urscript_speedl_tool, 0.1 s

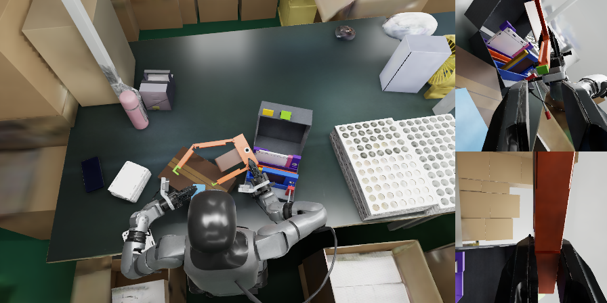R 62 920 455, -42 -32 85, -1 -93 -36, 14. L -145 948 357, 87 -6 49, 25 -80 -55, 27. Camera 1120, -2 88 47, 100 2 0

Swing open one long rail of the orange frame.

speedl(in_tool([0.000, 0.000, 0.000, 0.00, 0.00, 0.00]), a=5) # right
rq_move(255) # right
speedl(in_tool([-0.010, 0.038, 0.016, 0.15, -0.23, 0.63]), a=5) # left
rq_move(172) # left
